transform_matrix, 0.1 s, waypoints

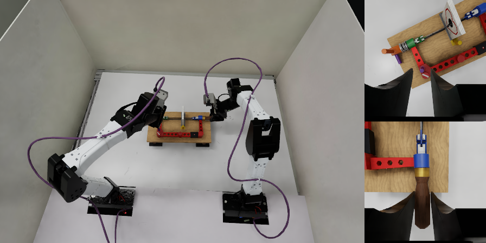R 394 -148 98, -6 72 -69, 100 3 -5, 26. L 319 106 203, 65 -28 -71, -40 -92 -1, 30. Camera -108 -23 984, 47 2 -88, 5 -100 0
right matrix: 0.014 0.998 -0.057 0.394 0.693 0.031 0.720 -0.148 0.721 -0.050 -0.692 0.098; gripper: 0.026
left matrix: 0.649 -0.402 0.646 0.319 -0.290 -0.916 -0.279 0.106 0.703 -0.006 -0.711 0.203; gripper: 0.030

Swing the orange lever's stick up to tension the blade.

right matrix: -0.033 0.998 -0.051 0.394 0.707 0.059 0.704 -0.136 0.706 -0.013 -0.708 0.101; gripper: 0.014
left matrix: 0.652 -0.393 0.648 0.319 -0.284 -0.920 -0.272 0.106 0.703 -0.007 -0.712 0.203
